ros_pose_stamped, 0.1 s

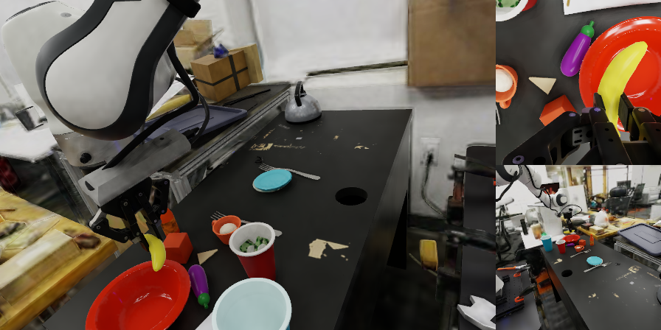R 631 320 140, 1 -3 -100, 22 97 -2, 20. Camera 231 542 445, 53 -71 -46, -84 -49 -22
pose: {position: {x: 0.6307, y: 0.3201, z: 0.1401}, orientation: {x: 0.112, y: 0.994, z: -0.013, w: 0.004}}
gripper: {position: 0.0201}

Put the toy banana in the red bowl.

pose: {position: {x: 0.6618, y: 0.3570, z: 0.0731}, orientation: {x: 0.062, y: 0.997, z: -0.050, w: 0.012}}
gripper: {position: 0.0005}
